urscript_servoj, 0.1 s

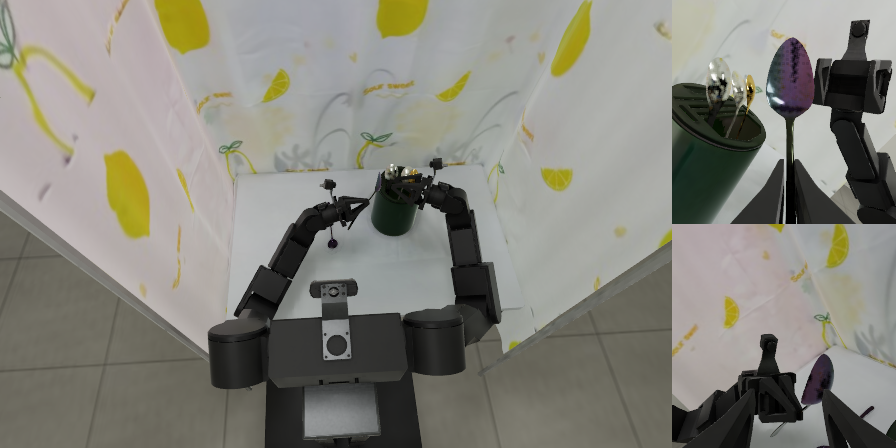R joints -29 32 5 -93 -98 27 60, 472 -194 337, 38 92 4, 82 -32 -48, 46. L joints 31 -4 -32 83 73 -23 -39, 468 -107 254, 24 -96 11, -80 -14 58, 7. Camera -198 -1 1287, 50 -1 -87, -5 -100 -2
servoj([-0.4980, 0.5629, 0.0827, -1.6238, -1.7081, 0.4717, 1.0470]) # right
rq_move(139) # right
servoj([0.5478, -0.0697, -0.5519, 1.4535, 1.2773, -0.4049, -0.6721]) # left
rq_move(238) # left

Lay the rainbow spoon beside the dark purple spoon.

servoj([-0.4258, 0.6021, 0.0404, -1.7667, -1.5404, 0.3205, 0.9759]) # right
rq_move(145) # right
servoj([0.5066, -0.0847, -0.5533, 1.5453, 1.1124, -0.1960, -0.6658]) # left
rq_move(255) # left
